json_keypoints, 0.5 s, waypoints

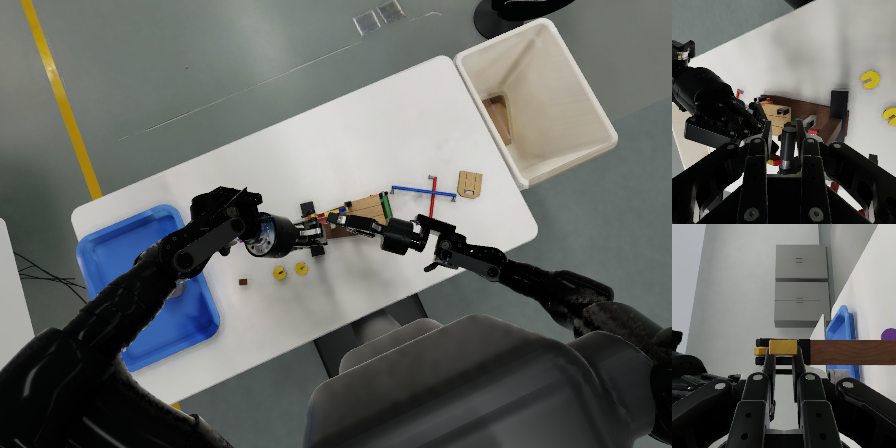R 331 22 207, 58 82 1, 1 1 -100, 15. L 291 72 235, -19 -48 -86, 10 86 -50, 28. Camera 235 51 926, 11 -4 -99, -33 -94 0
{"right": {"points": [261.4, -76.1, 205.2, 330.4, 21.8, 224.2, 330.7, 22.1, 188.9]}, "left": {"points": [314.0, 130.0, 337.9, 293.9, 93.0, 223.0, 288.9, 51.8, 247.2]}}

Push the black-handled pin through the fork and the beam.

{"right": {"points": [261.4, -76.1, 205.2, 330.5, 21.8, 216.5, 330.6, 22.0, 196.5]}, "left": {"points": [295.4, 133.4, 340.1, 275.5, 96.5, 225.2, 270.6, 55.4, 249.1]}}
